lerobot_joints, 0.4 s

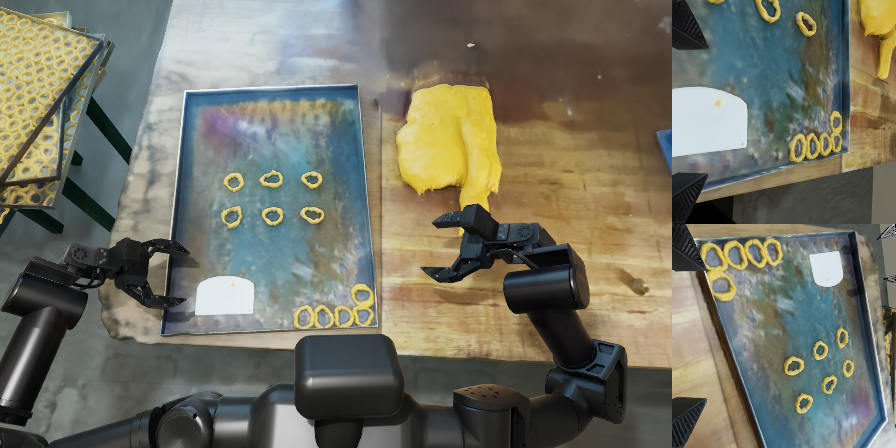R joints -24 -54 -3 -139 -18 72 82, 379 -177 202, 18 68 -71, 97 -25 0, 103. L joints 73 71 70 -113 42 1 -77, 302 346 128, 7 -74 -67, -100 -9 -1, 103. Camera 37 13 1165, 37 1 -93, 5 -100 1
{"right_j1.pos": -23.9, "right_j2.pos": -54.0, "right_j3.pos": -2.7, "right_j4.pos": -139.3, "right_j5.pos": -17.9, "right_j6.pos": 71.7, "right_j7.pos": 81.8, "right_grip.pos": 100, "left_j1.pos": 73.2, "left_j2.pos": 71.3, "left_j3.pos": 69.7, "left_j4.pos": -112.7, "left_j5.pos": 41.9, "left_j6.pos": 0.8, "left_j7.pos": -77.0, "left_grip.pos": 100}

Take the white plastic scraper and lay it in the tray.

{"right_j1.pos": -23.9, "right_j2.pos": -54.0, "right_j3.pos": -2.7, "right_j4.pos": -139.3, "right_j5.pos": -17.9, "right_j6.pos": 71.7, "right_j7.pos": 81.8, "right_grip.pos": 100, "left_j1.pos": 72.7, "left_j2.pos": 71.0, "left_j3.pos": 70.9, "left_j4.pos": -112.7, "left_j5.pos": 42.2, "left_j6.pos": 1.9, "left_j7.pos": -77.9, "left_grip.pos": 100}
